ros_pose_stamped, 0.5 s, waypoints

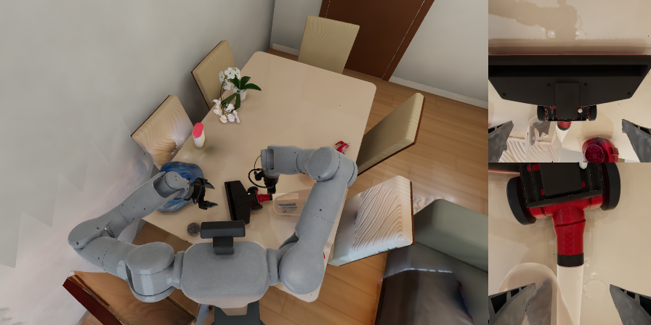R 419 -186 137, 2 -4 -100, 100 -2 2, 54. L 378 68 151, 12 -66 -74, 98 18 0, 83. Camera -149 -44 1236, 54 -2 -84, -4 -100 0
right_pose: {position: {x: 0.4189, y: -0.1864, z: 0.1365}, orientation: {x: 0.714, y: 0.699, z: -0.008, w: 0.021}}
right_gripper: {position: 0.0539}
left_pose: {position: {x: 0.3784, y: 0.0684, z: 0.1512}, orientation: {x: 0.599, y: 0.717, z: -0.228, w: 0.275}}
left_gripper: {position: 0.0825}

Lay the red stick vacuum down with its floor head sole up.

right_pose: {position: {x: 0.4167, y: -0.1878, z: 0.1475}, orientation: {x: 0.715, y: 0.698, z: -0.010, w: 0.020}}
left_pose: {position: {x: 0.3776, y: 0.0691, z: 0.1563}, orientation: {x: 0.598, y: 0.718, z: -0.229, w: 0.273}}
left_gripper: {position: 0.0826}
